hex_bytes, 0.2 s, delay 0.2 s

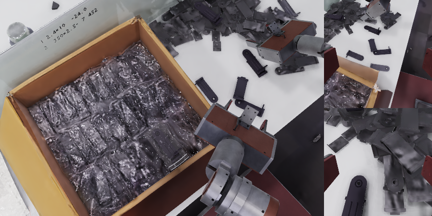R 320 1014 573, -47 69 55, 76 0 65, 84. L 193 771 228, 37 71 60, 85 1 -53, 84. Base. Camera 1102, 0 95 30, 100 0 0

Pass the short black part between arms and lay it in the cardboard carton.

80080080080080080000080080080080080080000087F80D800
